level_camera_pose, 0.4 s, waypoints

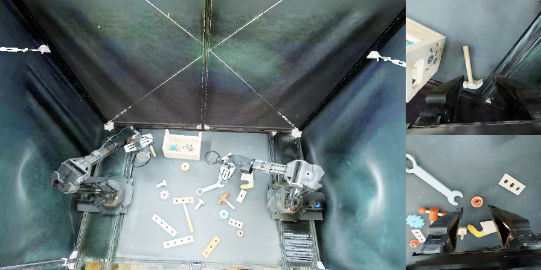R 145 1173 344, -8 100 4, 43 0 90, 51. L -311 1147 476, 5 100 8, -91 8 -41, 52. Camera 1246, 1 90 44, 100 -2 0
R536793336492600504543500590051 L422787369505600508409508459052

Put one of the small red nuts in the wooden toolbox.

R538809336503600500542499591051
